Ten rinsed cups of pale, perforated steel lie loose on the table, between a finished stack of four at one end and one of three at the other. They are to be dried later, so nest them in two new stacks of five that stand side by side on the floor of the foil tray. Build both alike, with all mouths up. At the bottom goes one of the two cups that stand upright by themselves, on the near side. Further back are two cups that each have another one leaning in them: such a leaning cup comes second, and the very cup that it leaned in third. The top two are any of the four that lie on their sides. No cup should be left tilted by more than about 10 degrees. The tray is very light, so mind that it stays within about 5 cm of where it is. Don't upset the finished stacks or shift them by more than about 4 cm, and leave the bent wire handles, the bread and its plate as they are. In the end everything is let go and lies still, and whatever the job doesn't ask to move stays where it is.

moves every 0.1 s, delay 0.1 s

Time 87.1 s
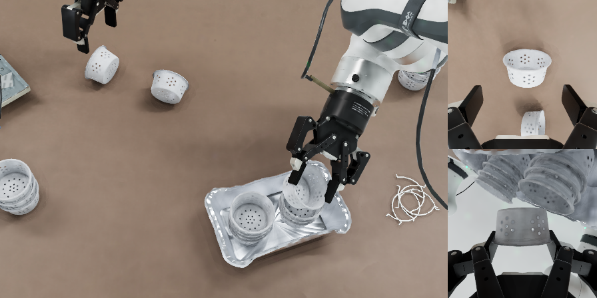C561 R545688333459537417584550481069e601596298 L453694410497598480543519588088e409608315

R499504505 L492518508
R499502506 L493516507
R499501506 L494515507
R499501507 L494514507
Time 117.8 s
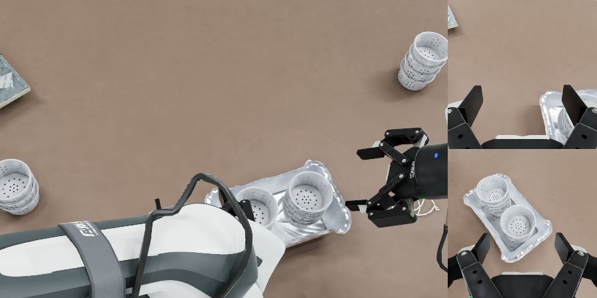C561 R559679337435573521530499595087e589588211 L497675327480554582597501523088e409580246

R509497502499498497500
R508498502499498497500
R507499502499498497500
R506499502
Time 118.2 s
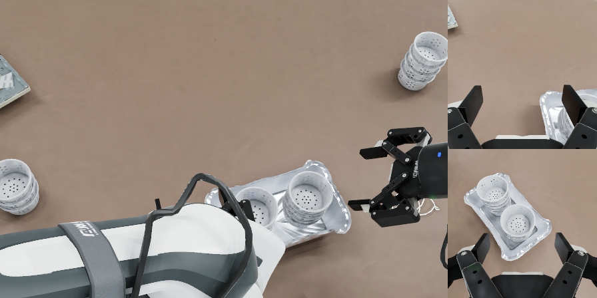C561 R560678337435573521530499595087e589588211 L497675327480554582597501523088e409580246

R504500502
hold
hold
hold
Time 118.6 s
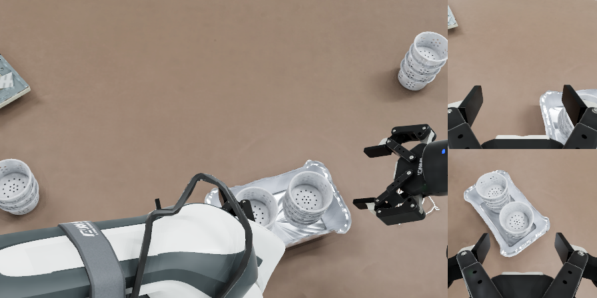C561 R561677337437575520529499596087e588588212 L497675327480554582597501523088e409580246

hold
hold
hold
hold
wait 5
